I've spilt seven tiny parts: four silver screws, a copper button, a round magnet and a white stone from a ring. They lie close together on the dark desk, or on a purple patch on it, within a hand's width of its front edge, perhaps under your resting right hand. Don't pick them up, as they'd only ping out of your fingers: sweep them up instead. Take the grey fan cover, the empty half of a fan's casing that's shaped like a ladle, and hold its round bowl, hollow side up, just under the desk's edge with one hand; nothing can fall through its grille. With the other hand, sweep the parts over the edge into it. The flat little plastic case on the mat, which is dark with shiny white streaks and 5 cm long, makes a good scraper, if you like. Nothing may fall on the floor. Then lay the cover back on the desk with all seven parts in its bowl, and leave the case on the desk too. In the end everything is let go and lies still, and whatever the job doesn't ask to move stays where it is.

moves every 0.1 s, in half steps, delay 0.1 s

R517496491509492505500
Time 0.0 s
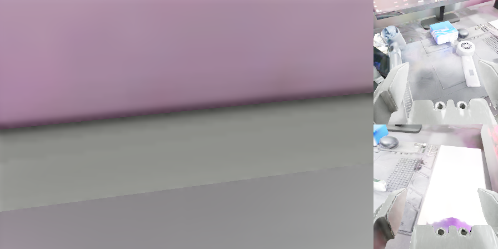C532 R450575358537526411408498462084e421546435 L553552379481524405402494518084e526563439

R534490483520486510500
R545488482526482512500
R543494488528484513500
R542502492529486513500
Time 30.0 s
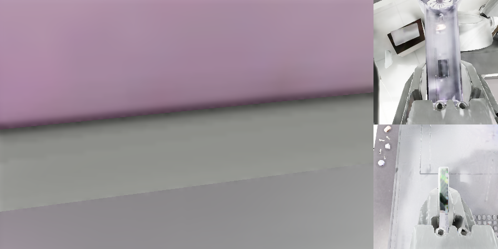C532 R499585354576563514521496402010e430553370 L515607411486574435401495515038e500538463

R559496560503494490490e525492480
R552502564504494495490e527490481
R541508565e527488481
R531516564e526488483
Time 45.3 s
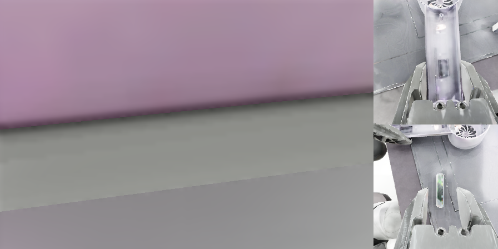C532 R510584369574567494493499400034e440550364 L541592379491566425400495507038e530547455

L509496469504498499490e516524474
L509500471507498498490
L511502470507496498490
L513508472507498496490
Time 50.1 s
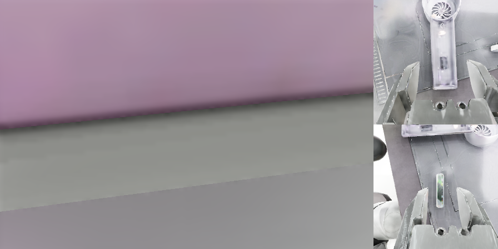C532 R510584369574567494493499400034e440550364 L544582374493571430400496506058e537547450

hold
hold
hold
hold
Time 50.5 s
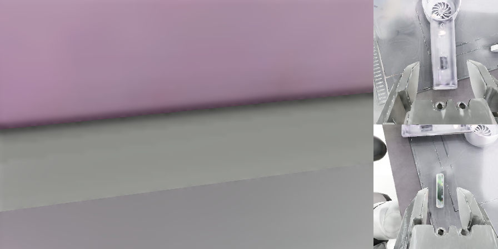C532 R510584369574567494493499400034e440550364 L544582374493571430400496506058e537547450

done
